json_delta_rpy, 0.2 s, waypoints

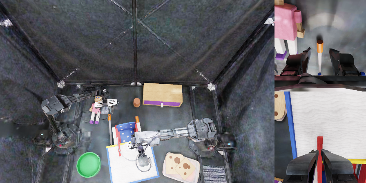R -71 -35 198, -5 -6 -100, -22 97 -5, 2. L 178 191 53, -38 -6 -92, 16 -99 0, 46. Camera -231 -23 1260, 43 1 -90, 2 -100 0

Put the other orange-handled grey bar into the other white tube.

{"right": {"position": {"x": -2.7, "y": -0.1, "z": 7.3}, "rotation": {"roll": 1.0, "pitch": 0.5, "yaw": 0.3}, "grip": 0.04}, "left": {"position": {"x": -14.1, "y": 0.6, "z": -22.8}, "rotation": {"roll": 0.5, "pitch": 0.6, "yaw": -0.6}}}
